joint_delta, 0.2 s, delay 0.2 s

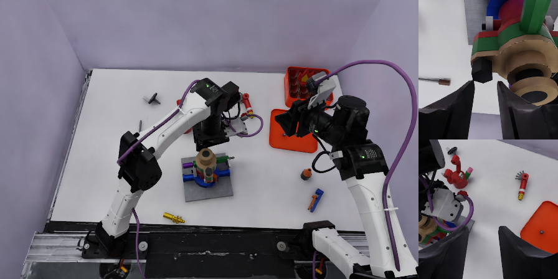R joints 7 55 66 -32 -25 0, 284 -194 340, 79 53 -31, 51 -85 -14, 34. L joints -45 127 130 -92 0 33, 289 40 167, 1 0 -100, -98 -21 -1, 26. Camera -166 15 965, 51 0 -86, 0 -100 0

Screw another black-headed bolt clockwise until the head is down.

R500500500500500500499 L541458469508506346499
